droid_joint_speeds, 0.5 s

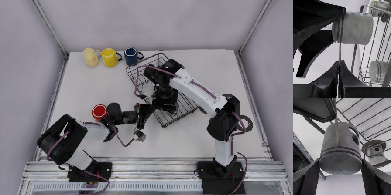R joints 45 112 113 -92 0 -35, 245 -83 191, -1 -1 -100, 99 -16 -1, 58. L joints -37 87 21 65 47 85, 238 -4 184, 10 -100 -1, -10 0 -100, 2. Camera -156 7 954, 51 3 -86, 0 -100 -3

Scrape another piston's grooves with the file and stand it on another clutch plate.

[-0.07, 0.00, 0.00, 0.00, 0.00, 0.67, 0.80, -0.02, 0.00, -0.01, 0.00, -0.02, 0.00, 1.00]
